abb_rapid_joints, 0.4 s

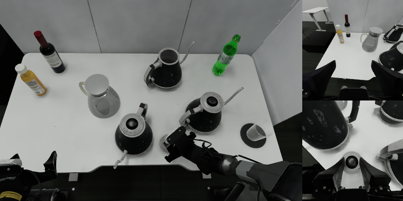R joints 46 86 -17 15 -12 -14, 212 -109 56, 48 43 -77, 67 -74 1, 41. L joints 1 0 -27 3 62 -4, 113 316 235, 83 7 -55, 8 -100 1, 100. Camera -3 2 850, 45 -4 -89, 0 -100 4
T_ROB_R: MoveAbsJ [46.3,86.2,-17.2,14.7,-12.3,-14.3], vmax, fine, tool0;
T_ROB_R: g_MoveTo 41.5;
T_ROB_L: MoveAbsJ [1.3,0.4,-26.6,3.0,61.9,-3.9], vmax, fine, tool0;
T_ROB_L: g_MoveTo 100.2;

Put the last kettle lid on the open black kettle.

T_ROB_R: MoveAbsJ [46.3,93.7,-15.2,6.9,-21.6,-6.6], vmax, fine, tool0;
T_ROB_R: g_MoveTo 42.5;
T_ROB_L: g_MoveTo 101.2;
